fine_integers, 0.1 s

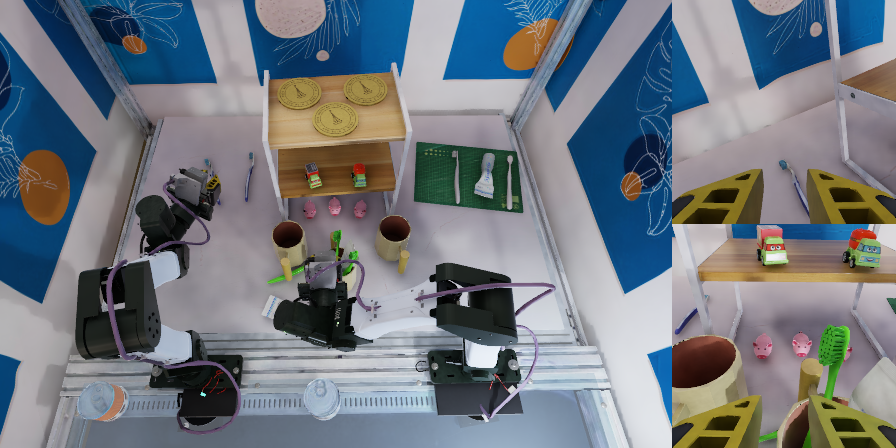R 208 25 153, 98 3 -18, 3 -100 1, 22. L 400 289 207, 93 -37 -6, -38 -90 -21, 20. Camera -164 -7 960, 50 0 -87, -2 -100 -1
20849,2497,15319,-24092,-463,-20004,2208,39968,28902,20709,21071,-6475,20748,2035

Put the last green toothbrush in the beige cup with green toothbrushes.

18171,2380,16901,-23863,-203,-19973,2167,39964,28897,20691,21037,-6471,20757,2154
